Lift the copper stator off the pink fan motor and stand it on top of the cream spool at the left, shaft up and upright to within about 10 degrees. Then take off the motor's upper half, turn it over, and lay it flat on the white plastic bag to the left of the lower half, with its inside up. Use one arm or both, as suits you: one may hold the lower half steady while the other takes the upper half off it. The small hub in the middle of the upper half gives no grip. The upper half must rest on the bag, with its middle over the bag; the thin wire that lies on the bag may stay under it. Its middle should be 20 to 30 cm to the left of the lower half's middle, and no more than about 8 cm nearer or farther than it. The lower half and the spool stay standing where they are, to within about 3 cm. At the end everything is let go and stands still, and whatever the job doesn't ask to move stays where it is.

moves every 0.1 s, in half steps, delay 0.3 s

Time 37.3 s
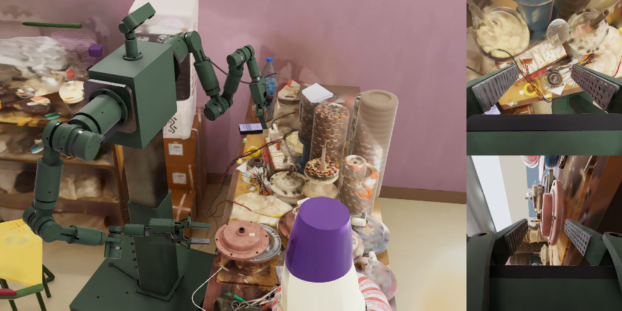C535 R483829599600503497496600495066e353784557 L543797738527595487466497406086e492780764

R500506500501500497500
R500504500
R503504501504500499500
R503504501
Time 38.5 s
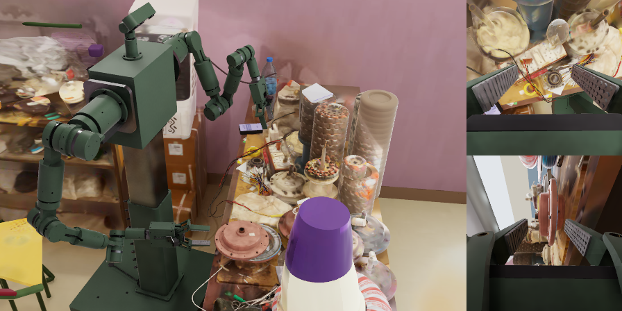C535 R483832599600500497500600500066e357785558 L543797738527595487466497406086e492780764

R508500499
R517502500
R523502500
R528500501
R528500501
R523500500
R525500499
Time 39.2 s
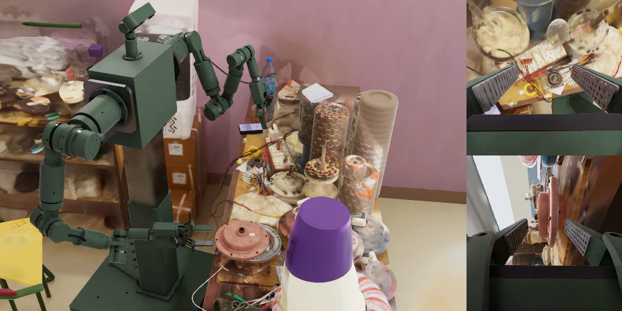C535 R487832599600500497500600500066e359786559 L543797738527595487466497406086e492780764

R528500501
R528500501
R524500502
R522500501
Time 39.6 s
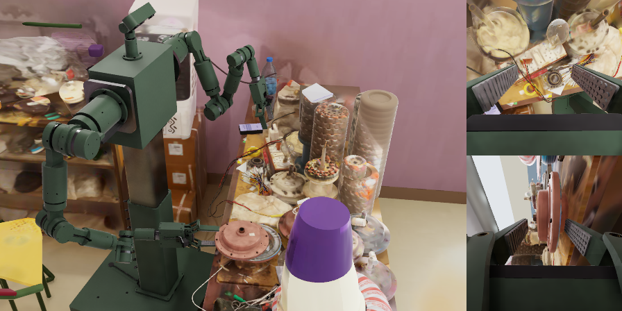C535 R493832599600500497500600500066e363787559 L543797738527595487466497406086e492780764

R521502499
R513500500500500500460
R503500501500500500460
R500500500500500500460
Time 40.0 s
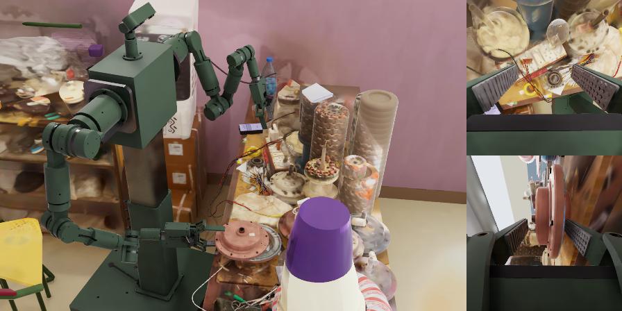C535 R498832599600500497500600500066e367788560 L543797738527595487466497406086e492780764

R500500500500500500460
R500500500500500500460
R500500500500500500460
R500492500
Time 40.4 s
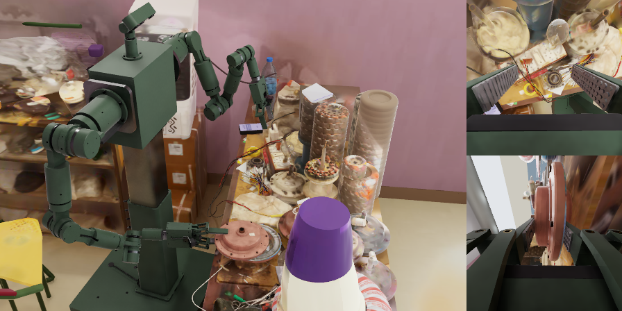C535 R498832599600500497500600500040e367788560 L543797738527595487466497406086e492780764

R500484500
R506464504497500499490
R510448509496498499490
R512452515485496501490
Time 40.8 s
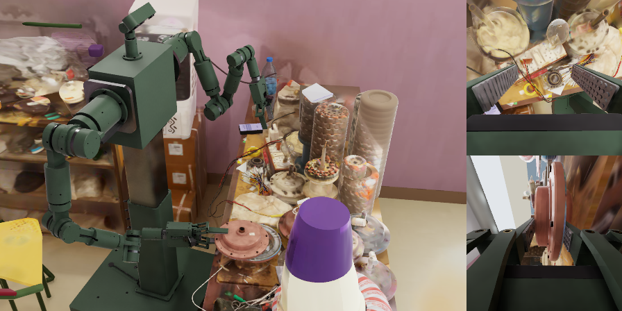C535 R498831600600501497499600500040e367788559 L543797738527595487466497406086e492780764

R512460517475496501490
R510470516468496501490
R507478514467494501490
R505480515467494501490
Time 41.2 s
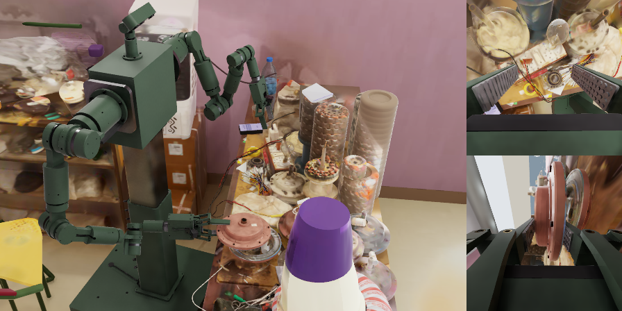C535 R501821603600501499499599488040e364787558 L543797738527595487466497406086e492780764

R505478515464494500490
R508478516464492500490
R507480514464492500490
R507480514465494498490
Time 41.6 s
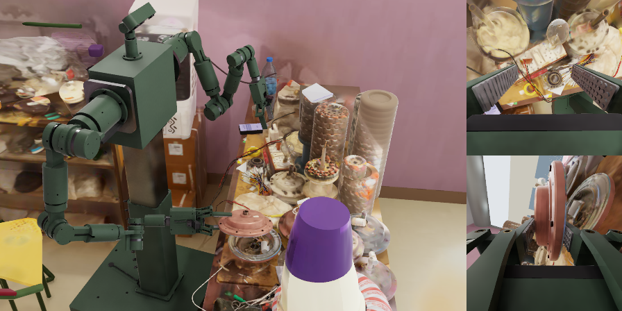C535 R502817606600502504499592461040e363787557 L543797738527595487466497406086e492780764

R507478514465494498490
R506478517465492498490
R505480515465492498490
R507480514465492498490
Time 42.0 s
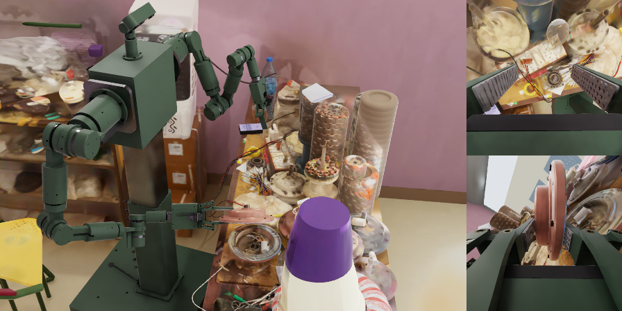C535 R504813610600504509503578437040e363786556 L543797738527595487466497406086e492780764

R507478514465494498490
R507478514464494496490e490502512
R505480515464492496490
R507480514464492496490
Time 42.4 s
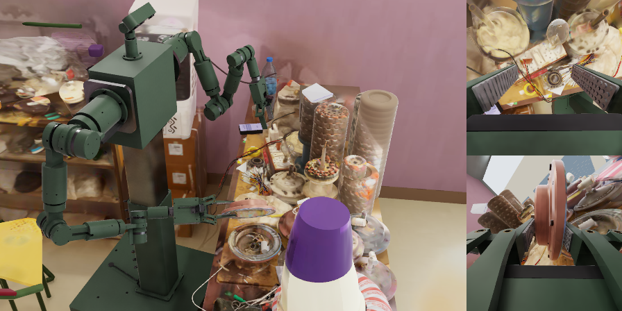C535 R505809613599505513507560421040e362786556 L543797738527595487466497406086e492780764

R507478514466492495490
R507478514466492493490
R507478514466492493490
R505480515466492495490
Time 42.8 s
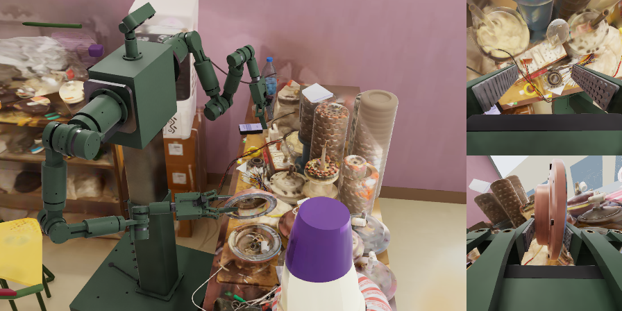C535 R506805617598506518515532407040e360787559 L543797738527595487466497406086e492780764

R507480514468492494490
R505486509479496495490
R504490505488498496490
R501494504493498498490
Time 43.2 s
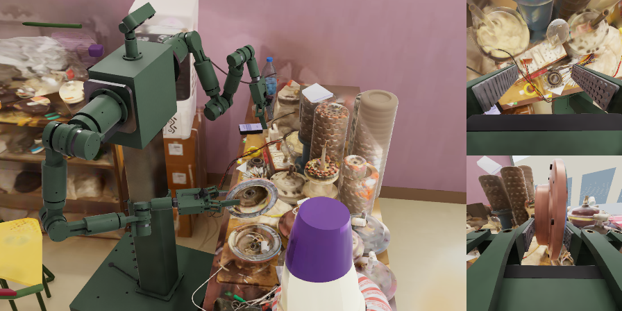C535 R508801621597508523523506403040e359787562 L543797738527595487466497406086e492780764

hold
hold
hold
hold
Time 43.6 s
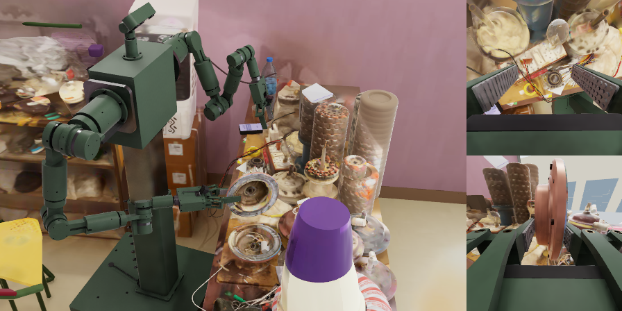C535 R508800621597507524524500403040e359787563 L543797738527595487466497406086e492780764

R501504504493498498490e503502501
R505516519475494494490e513504502
R510530539453488487490e530508500
R514542557434482481490e542508498
R516554562417478477490e552510498
R515564565410474473490e556508497
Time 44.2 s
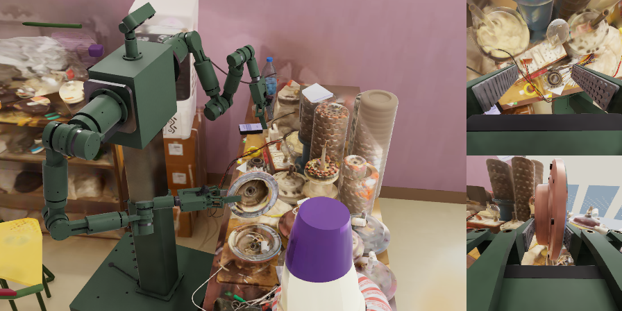C535 R509803626596508527528480406040e362788563 L543797738527595487466497406086e492780764

R513572561406472470490e561506497
R513576553407472467490e561504497
R513574542416474468490e557502499
R511564530428478473490e549500499
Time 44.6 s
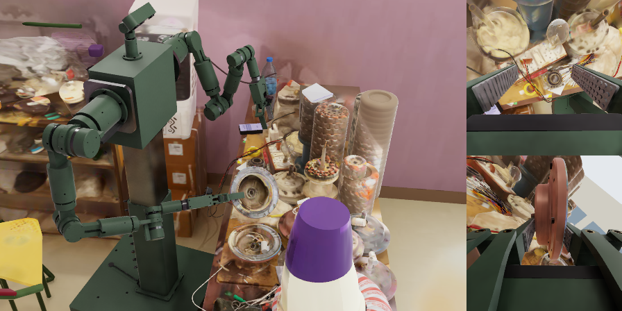C535 R512815638592511538533427440040e372789563 L543797738527595487466497406086e492780764

R509550518446482479490e536498500
R505530509468490488490e521498499
R503508503488496496490e508500499
hold
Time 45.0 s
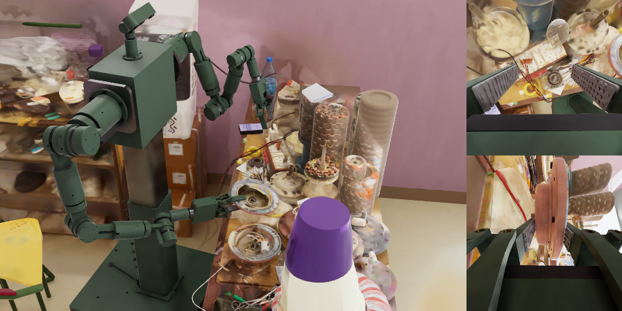C535 R514830646587516547519402499040e382790562 L543797738527595487466497406086e492780764

hold
hold
hold
R504500501
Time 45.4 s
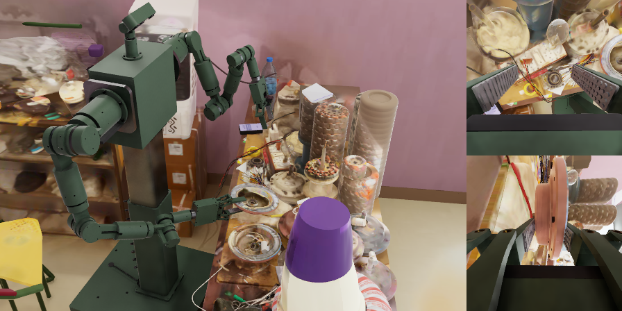C535 R514833647586518548516402509040e385790562 L543797738527595487466497406086e492780764

R509500501
R504500501500500500514
R500500500500500500513
R500500500500500500512
R500502500500500500507
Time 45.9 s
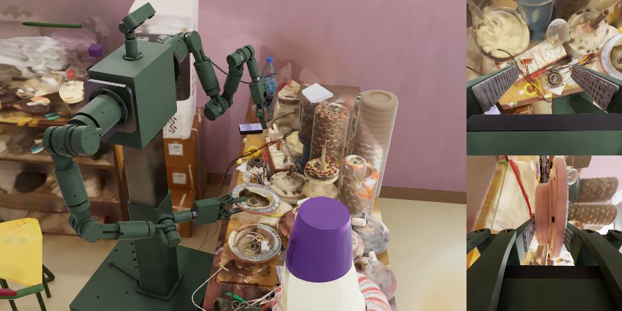C535 R515833647586518548516402509040e385790562 L543797738527595487466497406086e492780764

hold
hold
hold
R503500501496500508509
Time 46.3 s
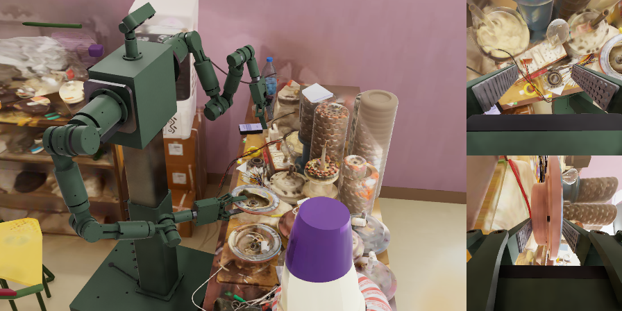C535 R515832647586518548515402509051e385790562 L543797738527595487466497406086e492780764

R505502502492500513509
R508500504488500521507
R508502505484502531500
R504496501488502526500e461506622
R497494499493502517500e475498601
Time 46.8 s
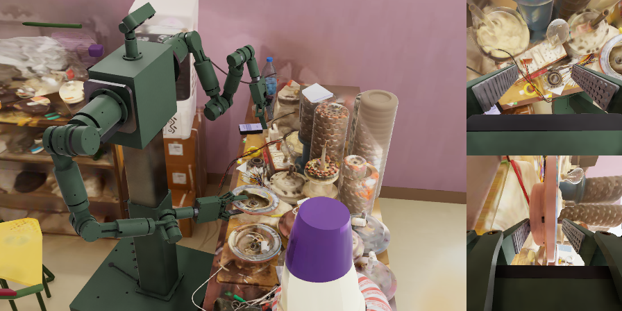C535 R516834648583531547526405516058e382790569 L543797738527595487466497406086e492780764

R487498494497502510500
R481496490
R476502485
R474502486
